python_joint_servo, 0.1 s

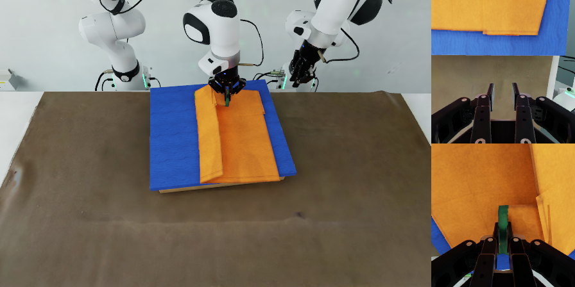R joints 17 -2 35 -124 6 126 60, 314 37 146, -1 9 -100, -17 -98 -9, 12. L joints -30 -47 5 -154 -5 112 62, 295 273 204, 1 -16 -99, -99 -11 1, 29. Camera 1036 -40 884, -57 3 -82, 2 100 2
right.servo_j([0.297, -0.034, 0.612, -2.159, 0.098, 2.195, 1.056])
right.gripper.move(0.012)
left.servo_j([-0.529, -0.828, 0.093, -2.688, -0.085, 1.952, 1.086])
left.gripper.move(0.029)

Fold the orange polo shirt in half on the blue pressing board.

right.servo_j([0.310, 0.047, 0.624, -2.099, 0.006, 2.169, 1.141])
right.gripper.move(0.000)
left.gripper.move(0.028)
